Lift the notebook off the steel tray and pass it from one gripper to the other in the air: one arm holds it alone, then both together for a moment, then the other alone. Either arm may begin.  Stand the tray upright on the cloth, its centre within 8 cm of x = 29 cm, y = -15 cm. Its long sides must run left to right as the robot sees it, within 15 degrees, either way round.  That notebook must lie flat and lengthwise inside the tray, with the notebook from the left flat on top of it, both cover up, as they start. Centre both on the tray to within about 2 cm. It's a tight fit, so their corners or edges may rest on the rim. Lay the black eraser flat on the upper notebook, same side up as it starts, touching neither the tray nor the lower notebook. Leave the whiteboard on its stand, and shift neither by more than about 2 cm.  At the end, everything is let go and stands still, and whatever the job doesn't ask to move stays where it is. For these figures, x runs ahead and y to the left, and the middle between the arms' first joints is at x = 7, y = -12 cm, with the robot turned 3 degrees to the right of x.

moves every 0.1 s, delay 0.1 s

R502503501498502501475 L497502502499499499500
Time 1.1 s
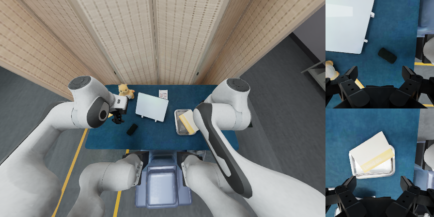C568 R563647292500600498496498400085e560560175 L438644295503600499499499400085e434561177

R505506501496503502475 L493503504
R511514503492508505477 L485507509496497497500
R517522504487512508493 L478511514494495496500
R524533507481517511500 L467518521492493495500
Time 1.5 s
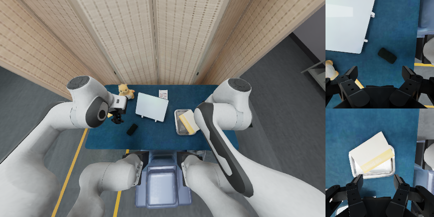C568 R564648292498600497493497400060e560560177 L437644295504600499500499400085e434560178

R527540510476520514500 L458523528489492494500
R530544514473523516500 L450528534487490492500
R531546517471524517500 L445531538485489491500
R532546519471524517500 L443533541484488490500
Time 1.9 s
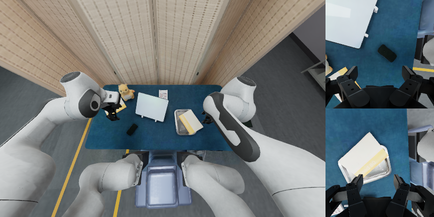C568 R572657292484597482477478405060e562555192 L426649300511599492509491401085e433556191

R532546519471524517500 L443533542484488489500
R531546519471523516500 L444533542483488489500
R531545519472523516500 L444533541483488489500
R531544519472523517500 L446534540483488489500
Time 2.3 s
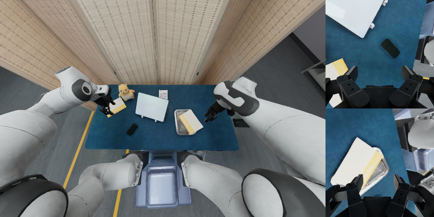C568 R582670295463586465461451422060e567554221 L409658311522596481520477405085e430553216

R532544519473523517500 L446535540484489489500
R531544519474522516500 L449537538485489489500
R530544519475521515500 L451538536486490489500
R525544519477519514500 L457539533487491490500
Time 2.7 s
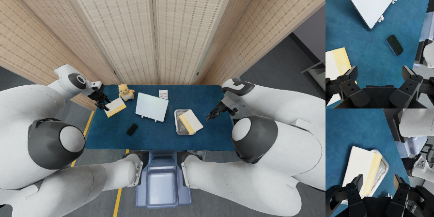C568 R591681297442569457456429446060e576562247 L394667320534590471529461413085e424559243

R520545519479517513500 L461538530488492491500
R513548520483514511500 L467536526490493492500
R507551521486512509500 L471534523491494492500
R501548519489509507500 L476530520493494493500
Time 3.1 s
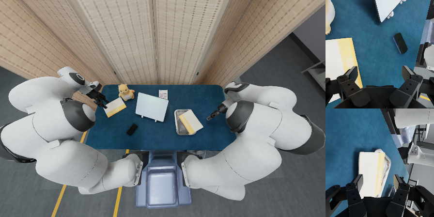C568 R597694300428554457457416467060e585577264 L383678328542583465533449420085e417571262

R496544518491507506500 L479526518494495493500
R490532512493505505500 L483522516495496494500
R486522507495504504500 L486518514496496494500
R485512503496503504500 L490514512497496495500
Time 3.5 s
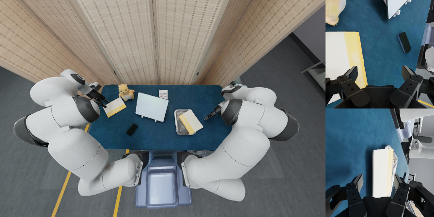C568 R596707303424548457459412475060e590588272 L377686331548579462535443425085e411581271

R485506501497503503500 L492511510497497496500
R489503501498503502500 L496506508498497497500
R491503501498503501500 L499503507499498497500
R493502501498503501500 L501501505499498497500
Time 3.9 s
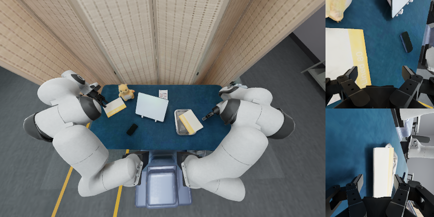C568 R594709303423546456460411476060e590590273 L374689333549578461534441427085e409586275

R494502501499503501500 L502501504499498497500
R494502501499503501500 L501501503499497497500
R494502501499503501500 L501502503499497498500
R494502501499503501500 L501502503499497498500
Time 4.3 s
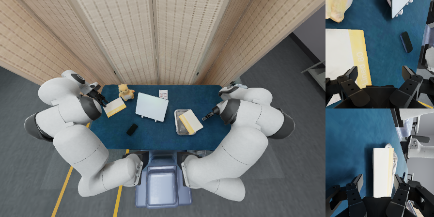C568 R593709303423546456460411477060e590590273 L374688334549578461534441427085e408587275

R494502501499503501500 L501502503499497498500
R495502501 L502502503499497498500
R497502501 L502502503499497498500
R499502501 L501502503499498498500
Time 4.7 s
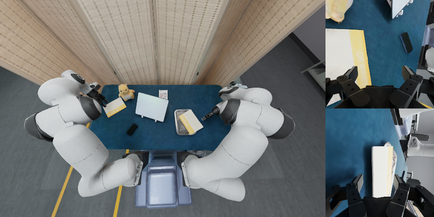C568 R592709303422545457461411478060e590590273 L374688334550577461535441427085e408587275

R500502501 L501502502
L501502502
L501502502
L501502502
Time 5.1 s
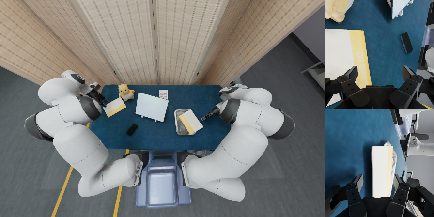C568 R592709303421545457461411478060e590590273 L374689334550577461535441427085e408587275

L501501502
L500501502
hold
hold
hold
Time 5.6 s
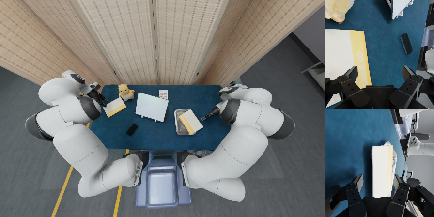C568 R592709303421545458461411478060e590590273 L374689334551577461535440428085e407588275

hold
hold
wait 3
L500501502500497500500
L500502504499495500500
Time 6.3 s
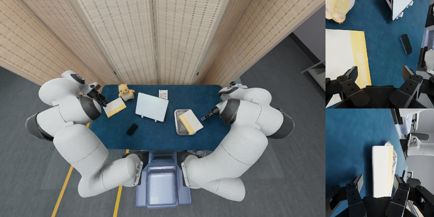C568 R592709303421545458461411479060e590590273 L374689334552576461535440428085e407589275

L498504508498489500500
L497505512498485500500
L495508517497478500500
L493509520496474500500
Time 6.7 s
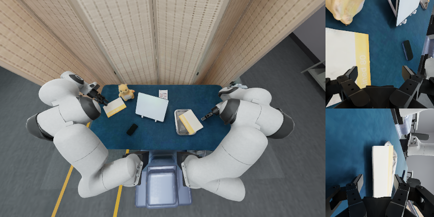C568 R592709303421545458461411478060e590590273 L375690337557575467543438434085e405590276

L492511523495470501500
L490512525494469501500
L490513526494468502500
L490513526494468502500
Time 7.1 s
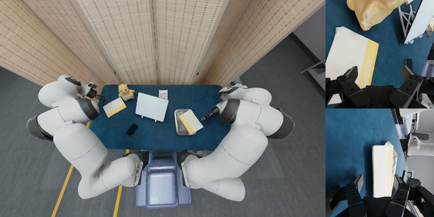C568 R592709303421545458460411478060e590590273 L373692344566573482560434454085e402593276

L491513526494468503500
L491512525494467503500
L492512523494467502500
L493512520494467502500
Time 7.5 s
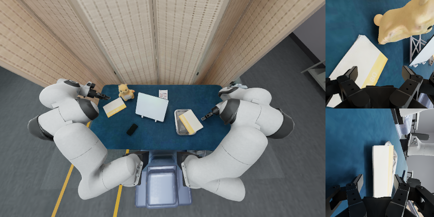C568 R592709303421545458460411478060e590590273 L371695354569573501571433481085e400594276

L494512518494467502500
L494512517494466502500
L496510516493467502500
L498508516493467503500
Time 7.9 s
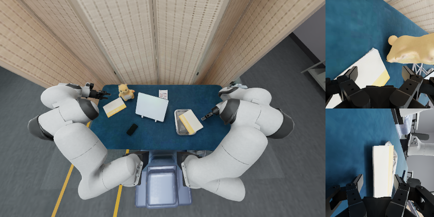C568 R592710303421545458460411478060e590590273 L367699362566573520572432510085e400594276

L500505514493469503500
L501503512494471503500
L501502508495475503500
L500501504495478503500
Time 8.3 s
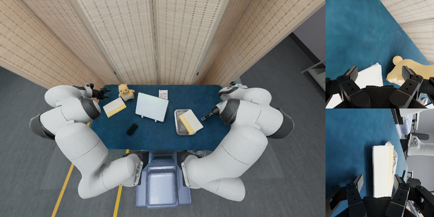C568 R592710303421545458460411478060e590590273 L366703370557574535565433536085e403593277

L500505501495481503500
L500508499496483503500
L501516496497488503500
L502524493497493503500
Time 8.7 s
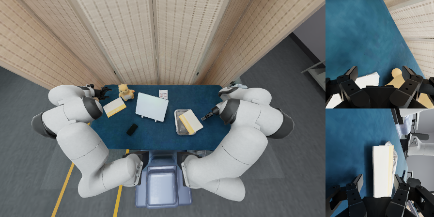C568 R592710303421545458460411478060e590590273 L365705374549576543556434551085e406593278

L502525492498496503500
L501526493498498503500
L501523494499499504500
L500520495499500504500
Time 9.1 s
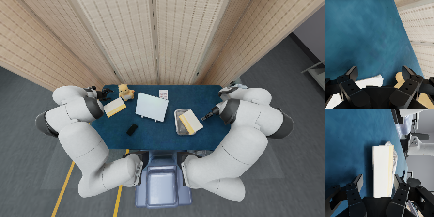C568 R592710303421545458460411478060e590590273 L366711373548576544553435555085e406594279

L501516494500501504500
L501513492501501504500
L505510487501502504500
L508509483501502504500
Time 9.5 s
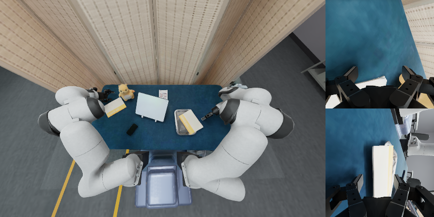C568 R592709303421545458461411479060e590590273 L366715373548576544552435555085e406596280

L512508477500502504500
L516507471499501504500
L519504467499501504500
L521501465500501504500
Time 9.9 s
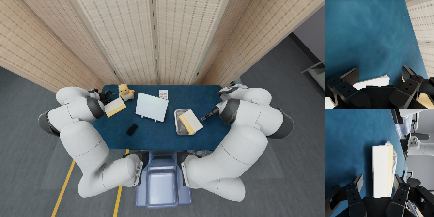C568 R592709303421545458461411479060e590590273 L368717371547576545552435555085e406595279

L522498464500502504500
L524500462499502504500
L525501461498502504500
L525501462498502504500
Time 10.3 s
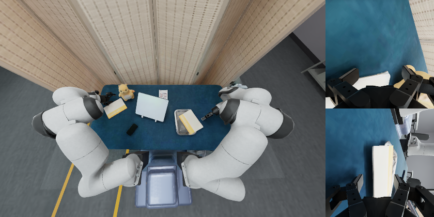C568 R592709303421545458461411479060e590590273 L371717366547576546552434555085e407591277

L525501462499502504500
L525501462499502504500
L524501461499502504500
L524502460498502504500
